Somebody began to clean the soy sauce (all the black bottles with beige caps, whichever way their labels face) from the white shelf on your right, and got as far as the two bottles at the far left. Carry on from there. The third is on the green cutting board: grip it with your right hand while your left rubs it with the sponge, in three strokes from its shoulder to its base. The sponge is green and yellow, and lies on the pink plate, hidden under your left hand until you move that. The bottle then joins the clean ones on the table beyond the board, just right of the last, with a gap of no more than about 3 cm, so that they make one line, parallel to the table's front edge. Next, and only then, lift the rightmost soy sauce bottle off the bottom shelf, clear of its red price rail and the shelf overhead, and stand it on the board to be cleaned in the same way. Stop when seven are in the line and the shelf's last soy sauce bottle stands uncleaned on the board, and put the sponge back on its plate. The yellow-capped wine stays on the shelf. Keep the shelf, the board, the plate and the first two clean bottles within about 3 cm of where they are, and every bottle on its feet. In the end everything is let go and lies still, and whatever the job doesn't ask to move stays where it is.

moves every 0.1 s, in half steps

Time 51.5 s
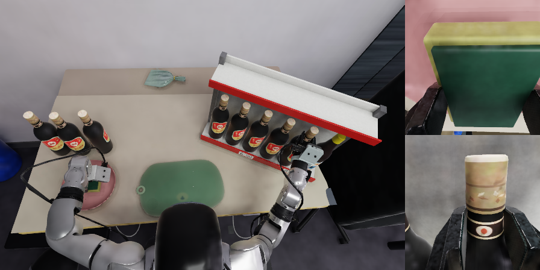C561 R602658344538482591592500461028e565684266 L409707310478598498509500400056e425656266

L572444512509478476490
R498458496510500495490 L599466517514468467490
R496418492521500489490 L607472517516462461490
R497396490520500491490 L617476520516458459490e503488510
R495376486523500489490 L619480518516460459490e505490514
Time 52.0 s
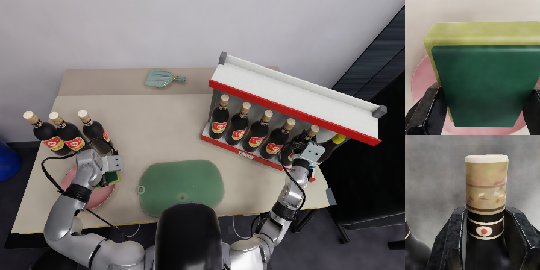C561 R602655345538483591592499461028e566683267 L430699314502600507534506406056e425654266

R493370478523500489490 L612484512512462459490
R489388475520498493490 L604486505510464458490
R473426443514482495490 L596472507514476455490
R456448410514466495490 L584462502516484453490
R439456395514456493490 L570452500518496451490
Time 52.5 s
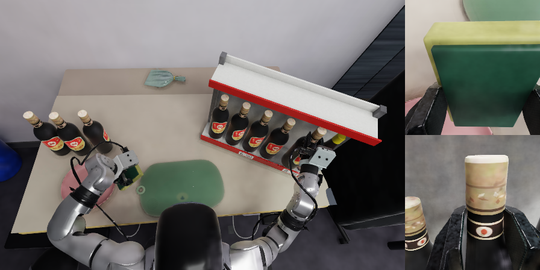C561 R599647335528484595596499472028e570681262 L449696314530594518554499416056e425656266

R429448400518452493490 L566444499520504451490
R403448429520448493490 L556440497522512451490e488502467
R388460450518448495490 L550434495525516449490e486502463
R367470477516446495490 L545430488527520447490
R358478489514446495490 L541428488527522447490
